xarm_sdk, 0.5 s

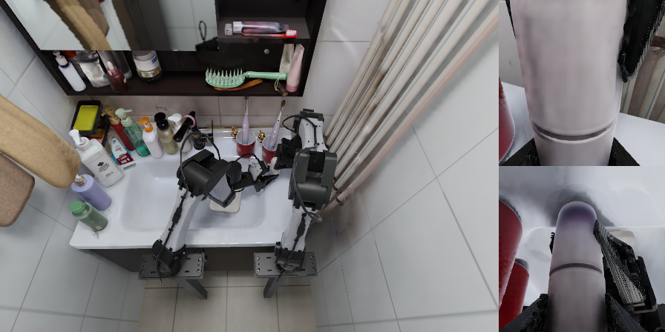R 341 -177 108, 3 42 -91, -100 9 1, 38. L 341 -171 44, 33 -94 -9, -94 -33 0, 39. Camera -191 -49 917, 54 -3 -84, -2 -100 2
right.set_servo_cartesian([340.6, -177.2, 107.7, 179.1, 25.1, -95.6])
right.set_gripper_position(340)
left.set_servo_cartesian([340.8, -170.6, 43.5, -178.6, -84.7, -72.0])
left.set_gripper_position(348)

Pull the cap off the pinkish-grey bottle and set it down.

right.set_servo_cartesian([341.9, -174.8, 156.7, 180.1, 26.1, -95.3])
right.set_gripper_position(0)
left.set_servo_cartesian([339.5, -166.8, 28.5, -189.6, -81.8, -60.4])
left.set_gripper_position(0)
